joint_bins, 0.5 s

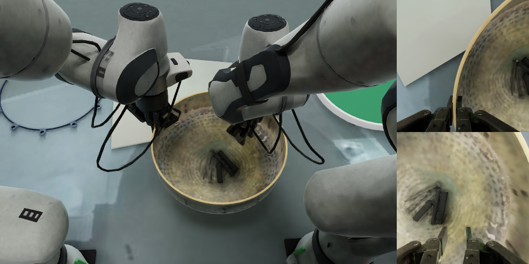R joints -2 -19 34 -166 20 147 -31, 297 -150 110, -1 0 -100, 70 -72 -1, 29. L joints -11 -12 -28 -156 -10 143 -10, 315 73 136, 0 0 -100, -34 -94 0, 7. Camera -225 -5 887, 57 -3 -82, -5 -100 0

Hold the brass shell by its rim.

133 77 107 124 122 81 117 106 128 128 128 127 128 129 128 104
